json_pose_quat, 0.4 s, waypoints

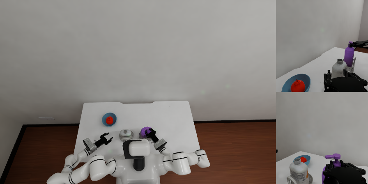R 298 -89 235, 85 49 -18, 50 -87 -1, 27. L 258 232 232, 62 -72 -31, -76 -64 -2, 47. Camera -105 20 1464, 54 -3 -84, -5 -100 1
{"right": {"position": [0.298, -0.089, 0.235], "rotation": [0.171, -0.743, -0.194, -0.618], "gripper": 0.027}, "left": {"position": [0.258, 0.232, 0.232], "rotation": [0.242, 0.731, -0.346, 0.536], "gripper": 0.047}}

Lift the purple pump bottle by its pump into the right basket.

{"right": {"position": [0.296, -0.088, 0.191], "rotation": [0.170, -0.742, -0.197, -0.618], "gripper": 0.000}, "left": {"gripper": 0.049}}
